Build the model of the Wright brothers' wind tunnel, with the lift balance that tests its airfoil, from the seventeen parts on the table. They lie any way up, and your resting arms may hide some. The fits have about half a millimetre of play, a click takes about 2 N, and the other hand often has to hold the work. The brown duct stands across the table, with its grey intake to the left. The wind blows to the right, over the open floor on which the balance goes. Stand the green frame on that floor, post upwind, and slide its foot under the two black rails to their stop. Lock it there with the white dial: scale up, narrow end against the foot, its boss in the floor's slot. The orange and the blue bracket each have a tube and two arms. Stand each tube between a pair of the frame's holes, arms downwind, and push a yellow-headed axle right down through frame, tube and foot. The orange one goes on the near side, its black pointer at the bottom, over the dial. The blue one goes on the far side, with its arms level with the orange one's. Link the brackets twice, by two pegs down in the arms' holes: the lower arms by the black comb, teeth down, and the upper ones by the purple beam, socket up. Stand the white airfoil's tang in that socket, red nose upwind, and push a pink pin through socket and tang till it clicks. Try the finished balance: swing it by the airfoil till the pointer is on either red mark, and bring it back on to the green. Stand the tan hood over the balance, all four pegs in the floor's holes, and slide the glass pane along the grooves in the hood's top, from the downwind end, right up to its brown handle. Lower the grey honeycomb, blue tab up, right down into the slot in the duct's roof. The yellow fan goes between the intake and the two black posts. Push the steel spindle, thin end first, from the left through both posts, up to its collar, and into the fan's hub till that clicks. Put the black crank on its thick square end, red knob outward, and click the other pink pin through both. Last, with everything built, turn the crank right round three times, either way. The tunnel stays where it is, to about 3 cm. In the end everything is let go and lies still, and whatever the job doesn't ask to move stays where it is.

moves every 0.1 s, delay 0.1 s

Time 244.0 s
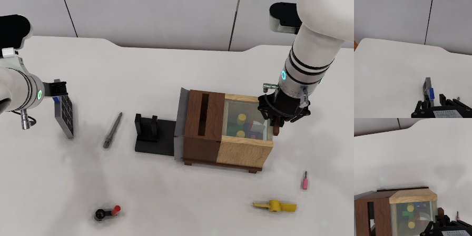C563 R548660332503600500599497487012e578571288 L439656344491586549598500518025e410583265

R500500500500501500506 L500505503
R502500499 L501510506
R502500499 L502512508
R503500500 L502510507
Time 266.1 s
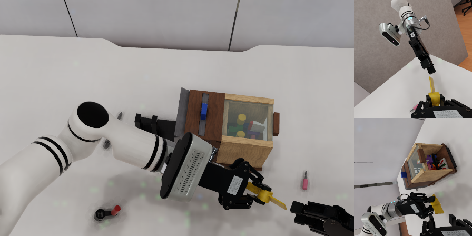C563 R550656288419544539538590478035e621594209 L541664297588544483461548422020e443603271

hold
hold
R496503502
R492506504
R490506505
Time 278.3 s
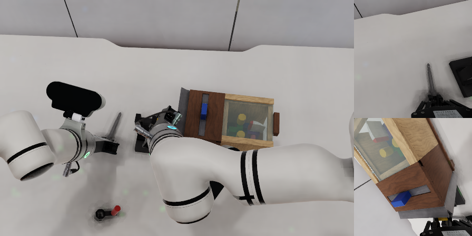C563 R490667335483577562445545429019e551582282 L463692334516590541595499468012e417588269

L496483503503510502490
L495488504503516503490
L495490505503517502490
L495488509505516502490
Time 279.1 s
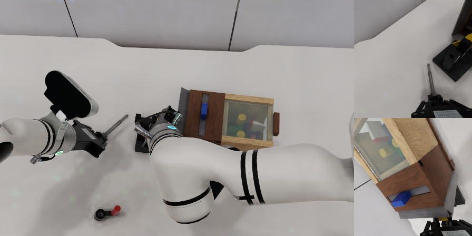C563 R490667335483577562445545429019e551582282 L460684335529587539567511426012e413575272

L494491508505514500490e487516481
L490502496502513501490
L493502495502514501490
L495498500504514501490
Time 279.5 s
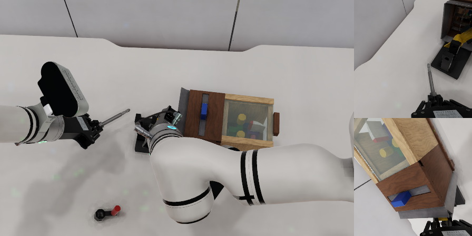C563 R490667335483577562445545429019e551582282 L458680339537584539546520413012e410579267

L494499499504514501490
L496498501505515501490
L496498502506515501490
L497497501506516501490
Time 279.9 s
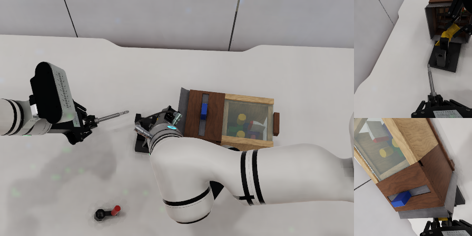C563 R490667335483577562445545429019e551582282 L456678340544582538523530407012e410584265

L498496502506515500490
L500496503507515500490
L503495504507515500490
L505494504507515500490
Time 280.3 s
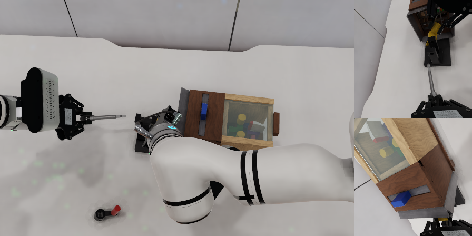C563 R490667335483577562445545429019e551582282 L454677341550579535500541409012e413587265

L508495503505510500490
L510498500503505499490
L509498500503505500490
L508499499502505500490
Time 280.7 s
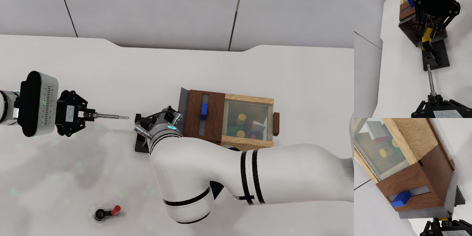C563 R490667335483577562445545429019e551582282 L457675342554577534490547412012e415588267

L506499500501503500490
L503499501
L502499501
L502499501
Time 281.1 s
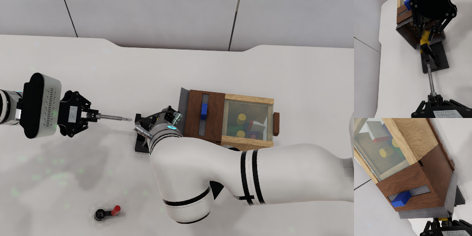C563 R490667335483577562445545429019e551582282 L458675342555577534487547413012e415588267

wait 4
R500500500500501500490 L500499499
R500500500500503500490
L499500499
L501501498
L504501498
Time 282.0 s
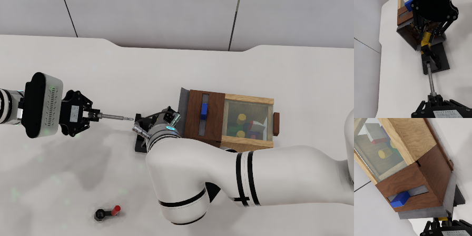C563 R490667335484577562444545430019e550582282 L459675342555576534487547413012e415588267

L503500499
L504500499
L504500499
L503500499
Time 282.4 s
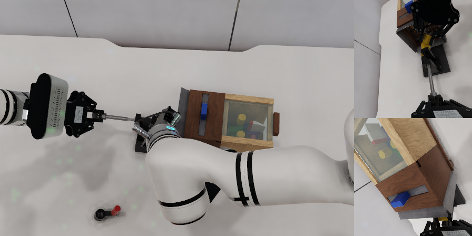C563 R490667335484577562444545431019e550582282 L461675342555576534487547413012e415588267

L504500499
L504500498
Re499495502 L504500498
Re498495502 L504500499
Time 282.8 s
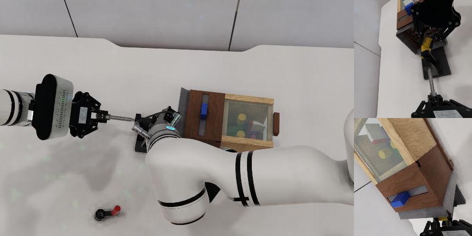C563 R490667335484577562443544431019e550582282 L463675341555576534487547413012e415588266

L504500499
L504499499
L504499499
L504500499
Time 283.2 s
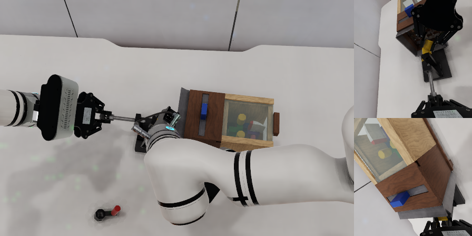C563 R490667335484577562443544431019e549581282 L465675341555576534487547413012e415588266

L504500499
L505500499
L507500498
L509499497
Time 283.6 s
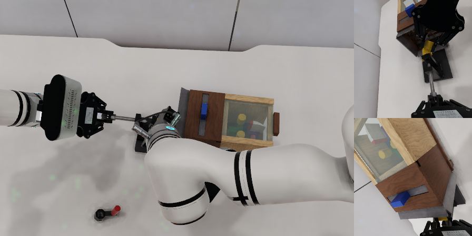C563 R490667335484577562443545431019e549581282 L466675341554577534488547413012e415588266

L500500500500500500490
L500500500
hold
hold
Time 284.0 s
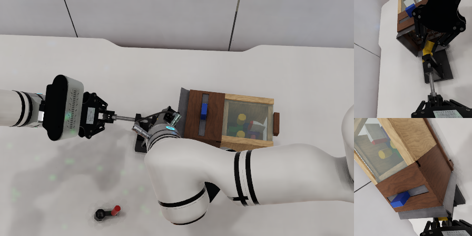C563 R490667335484577562443545431019e549581282 L467675341554577534488547413012e415588266

hold
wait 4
L502500499
L504500499
L505500499
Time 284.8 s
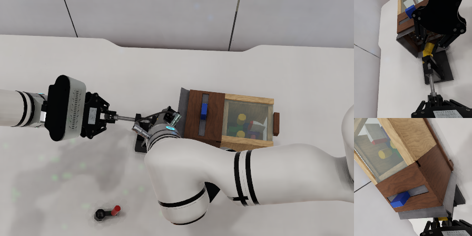C563 R490667335484577562443545431019e549581282 L468675341554577534488547413012e414588266

L506499499
L506499499
L507499499
L507500499
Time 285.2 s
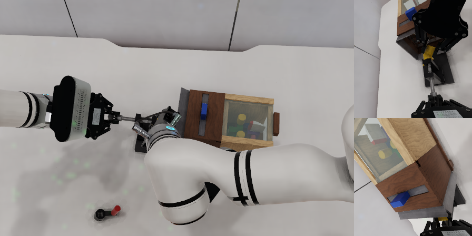C563 R490667335484577562443545431019e549581282 L470675341554577534488547413012e414587266

L508499499
L506499499
L504500499
L503500499
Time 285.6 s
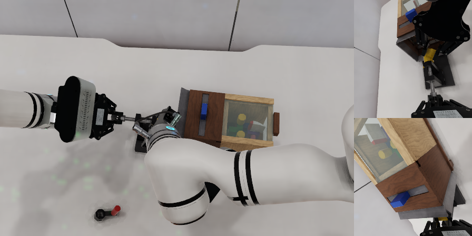C563 R490667335484577562443545431019e549581282 L471675341554577534488547413012e414587266

L503500499
L503500499
L503500499
L503500499
L503500499
L505499499
R500499499 L507499498
R499499499 L509499498
R499500499 L509498498
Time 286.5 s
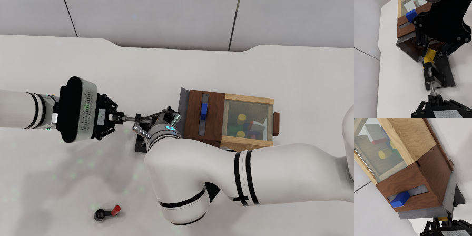C563 R491667335485577562443545431019e549580282 L472675341553577535488547413012e414587267

R498500499 L510498497
R496500499 L510499497
R496500499 L510499498
R496500498 L510499497
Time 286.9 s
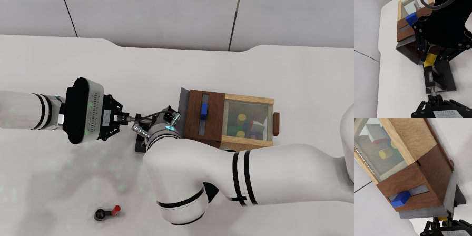C563 R491667336485577562443545431019e549580282 L474675340553577535488547413012e414587267

R496500498 L511499497
R496500498 L510499498
R496500498 L508499498
R497500498 L506499498
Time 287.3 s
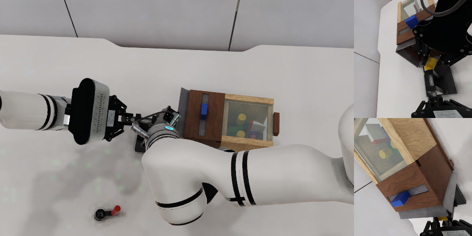C563 R490667336485577562443545431019e548580282 L476675340553577535488547413012e415587267

R497500498 L505499498
R497500499 L505499498
R497500499 L505499498
R497500499 L505499498
R498500499 L505499498
R498500499 L504499498
L502500499500500500514
R499500500500500500490 L499500500500500500509
R499500500500500500514 L498500500500500500505
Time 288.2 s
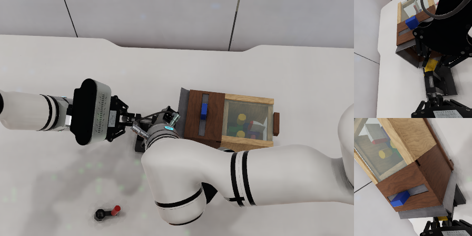C563 R490667336485577562443545431019e548581282 L477675339554577534487548413021e415587267

R499500500500500500509 L497500501
R501500500500501500505 L497501501
R505500502 L497501501
R504500502 L497501501
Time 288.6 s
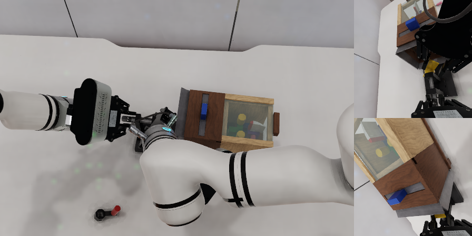C563 R489667335485577562443544431028e548580282 L477675340554577535488548413020e414586267

R503500502 L497501501
R505489495 L491492497
R507479488500499499500 L484482493
R507476491501490499500 L483486492505504506515
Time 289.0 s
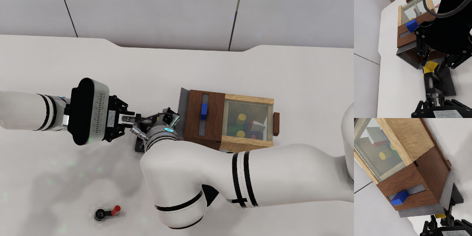C563 R491663332485577562444545430028e552578284 L475671338554577534488547413020e412584266

R509478496502484499500 L485493492510508511515
R515479499503482498500 L489496492511510513510
R514479498503482498500 L489495494511510513500
R516480497504482497500 L491494495512512512500
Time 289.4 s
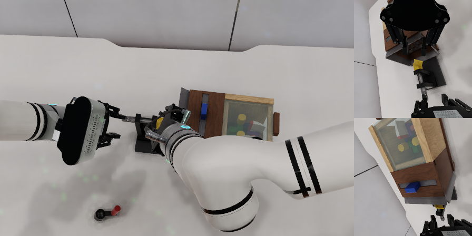C563 R494655329470576558465548419028e564571288 L471670333545581538468554422035e407576265

R516481497505482497500 L491494495512513512500
R518482497505483497500e542490498 L490497492510513512500
R519482496505483496500e543491495 L491498492510513512500
R521485495505484496500 L490500490509513511500
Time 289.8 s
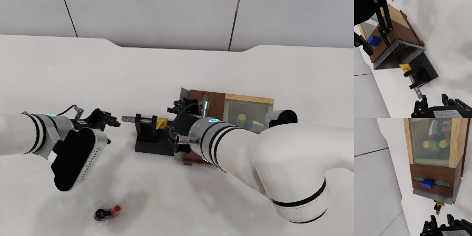C563 R500647327459574553492555417028e580564289 L468669329538582542446557438035e404571264

R520485495506484496500 L490501489508514512500
R522487495507484496500 L489502489507514511500
R523487495507483496500e538487485 L491502488507514510500
R525489495507484494500e537488483 L490503488507514510500
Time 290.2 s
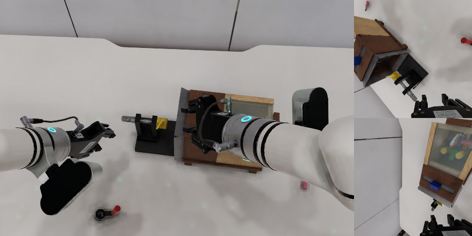C563 R507641324449571548518564425028e594557285 L464670324533584543426552458035e402570261

R525489495507486495500 L491502488507515509500
R524491493508485495500 L491503488506515509500
R526492494509485493500 L492503488506515508500
R527493494509486493500 L493502488506515507500
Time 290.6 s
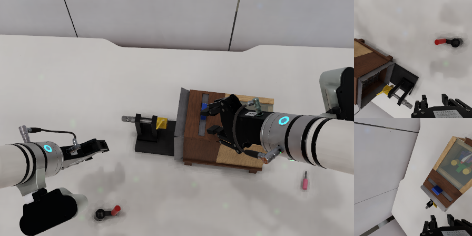C563 R516638321444570545539570440028e606551278 L462671319532584544412544481035e401569258

R526493494509485493500e523486479 L492503488506516507500
R527497493508486492500 L492503489506516506500
R527497493508487493500 L492503489506516506500
R527498493509486491500 L492503489506516505500
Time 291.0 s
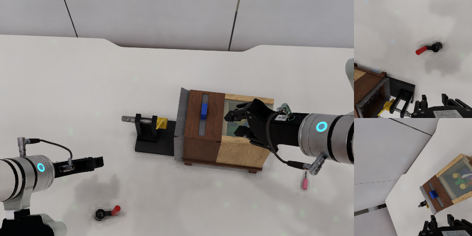C563 R526635318441570541558572461028e614545271 L459673313534584542407535507035e399566256

R527499494509487491500 L493503489506517504500
R526499495509487491500 L492504490506517504500
R528501494509487490500 L493504491506517504500
R528502494509487489500 L493504490506517503500
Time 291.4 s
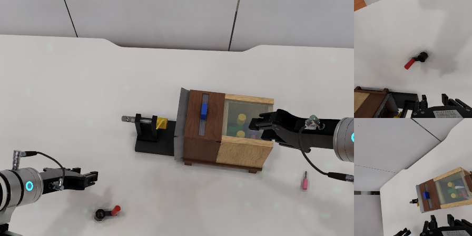C563 R536635316442572539573567486028e618540264 L457674308540583540410527534035e398564254

R528504494509487489500 L494504490506517502500
R527505494509487489500 L495505490507517501500
R527506494508488488500 L496505490507517500500
R527508493507488488500 L497506487506517499500
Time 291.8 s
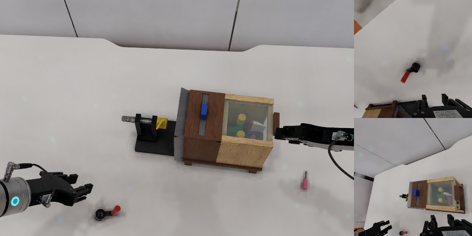C563 R546637313447576538584554510028e620536259 L455676304548580536422520559035e397564253

R525508494508488488500 L498505488506517499500
R525511494507489487500 L498506489506517498500
R524512493506488486500 L499506489507517497500
R522514493506488485500 L500507488507517497500e500520490
